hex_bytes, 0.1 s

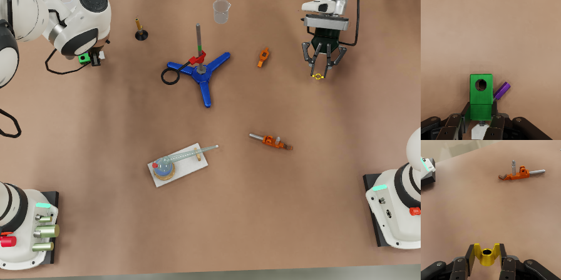R 331 1014 598, -13 62 -78, -94 17 29, 37. L -417 1046 691, -29 94 16, -22 -23 95, 31. Camera 1067, -2 94 34, 100 2 0

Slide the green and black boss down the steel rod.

7E880180C7D68297CAFFF800800800800800800FFF
